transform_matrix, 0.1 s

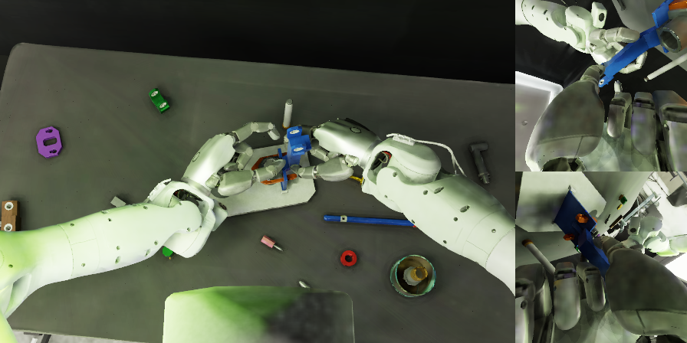R 480 -64 109, -12 72 -69, -99 -17 -1, 24, tips -49 -75 198, -48 -107 197, -29 -73 101, -9 -77 96, 10 -85 87. L 474 -31 175, 18 -95 -26, 98 18 -1, 38, tips -47 73 197, -46 119 196, -23 80 98, -2 81 92, 15 86 84. Camera 175 2 1053, 28 0 -96, 0 -100 0
right matrix: 0.120 -0.986 -0.117 0.480 -0.676 -0.167 0.718 -0.064 -0.727 -0.008 -0.686 0.109; gripper: 0.024; thumb: -0.049 -0.075 0.198; index: -0.048 -0.107 0.197; middle: -0.029 -0.073 0.101; ring: -0.009 -0.077 0.096; little: 0.010 -0.085 0.087
left matrix: -0.054 0.983 0.176 0.474 0.250 0.184 -0.951 -0.031 -0.967 -0.007 -0.256 0.175; gripper: 0.038; thumb: -0.047 0.073 0.197; index: -0.046 0.119 0.196; middle: -0.023 0.080 0.098; ring: -0.002 0.081 0.092; little: 0.015 0.086 0.084

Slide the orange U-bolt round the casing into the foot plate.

right matrix: 0.119 -0.986 -0.116 0.480 -0.676 -0.166 0.718 -0.064 -0.727 -0.007 -0.687 0.109; gripper: 0.000
left matrix: -0.055 0.983 0.176 0.474 0.249 0.185 -0.951 -0.031 -0.967 -0.009 -0.255 0.175; gripper: 0.040
